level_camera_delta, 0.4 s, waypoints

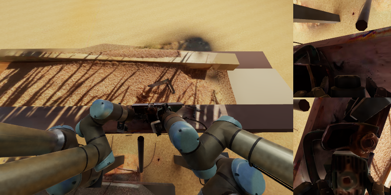R 105 607 189, -2 86 51, -33 -48 81, 61. L -40 688 189, 44 89 14, -89 41 21, 72. Camera 834, 0 91 42, 100 -1 0

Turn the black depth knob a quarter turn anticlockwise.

R500500500500500500460 L499500500500500501451
